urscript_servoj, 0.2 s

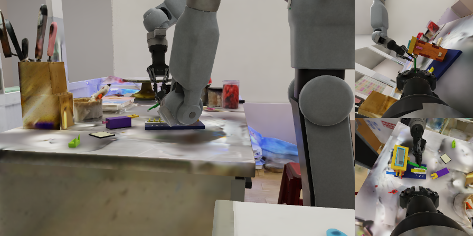R joints -143 -69 74 72 50 -3 -55, 531 -101 95, -10 27 -96, 94 34 0, 19. L joints 165 60 -54 -81 -10 -32 -58, 505 5 85, 39 -91 -10, -51 -13 -85, 8. Camera 256 1110 236, 17 -97 -18, -99 -17 0
servoj([-2.4954, -1.2063, 1.2912, 1.2491, 0.8761, -0.0544, -0.9528]) # right
rq_move(207) # right
servoj([2.8769, 1.0453, -0.9408, -1.4169, -0.1826, -0.5530, -1.0076]) # left
rq_move(236) # left

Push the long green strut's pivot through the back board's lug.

rq_move(206) # right
servoj([2.8787, 1.0523, -0.9373, -1.4118, -0.2800, -0.6763, -0.9337]) # left
rq_move(255) # left
